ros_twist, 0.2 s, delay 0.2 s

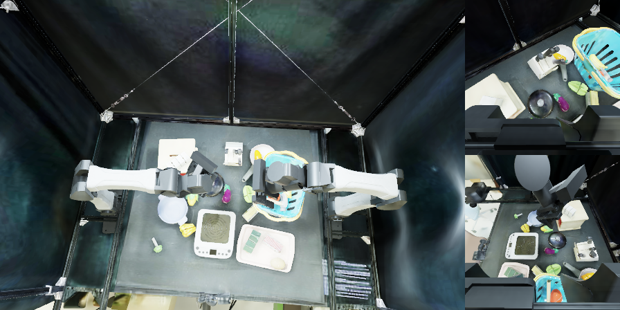R 18 -122 276, 3 73 -69, 100 -6 -2, 74. L 77 74 174, 54 -39 -75, -60 -80 -1, 53. Camera -228 -36 1220, 37 0 -93, 2 -100 1

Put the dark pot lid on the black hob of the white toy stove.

right_twist: {linear: {x: 0.000, y: 0.000, z: 0.000}, angular: {x: 0.00, y: 0.00, z: 0.00}}
right_gripper: {position: 0.074}
left_twist: {linear: {x: 0.016, y: -0.013, z: -0.100}, angular: {x: 0.03, y: 0.06, z: 0.56}}
left_gripper: {position: 0.047}
